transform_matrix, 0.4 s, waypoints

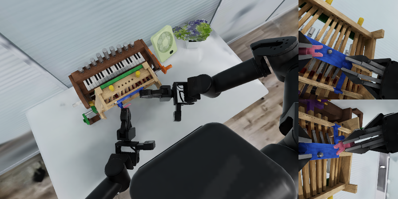R 386 -77 166, 50 87 3, -8 2 100, 19. L 362 29 151, 82 -45 34, 13 -43 -89, 12. Camera 163 28 848, 26 -16 -95, -52 -85 0
right matrix: -0.863 -0.079 0.499 0.386 0.500 0.016 0.866 -0.077 -0.076 0.997 0.026 0.166; gripper: 0.019
left matrix: -0.551 0.132 0.824 0.362 -0.781 -0.428 -0.454 0.029 0.293 -0.894 0.339 0.151; gripper: 0.012

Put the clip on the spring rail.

right matrix: -0.860 -0.083 0.503 0.389 0.504 0.014 0.864 -0.077 -0.079 0.996 0.030 0.168; gripper: 0.000
left matrix: -0.556 0.148 0.818 0.373 -0.781 -0.428 -0.454 0.022 0.283 -0.892 0.353 0.152; gripper: 0.000
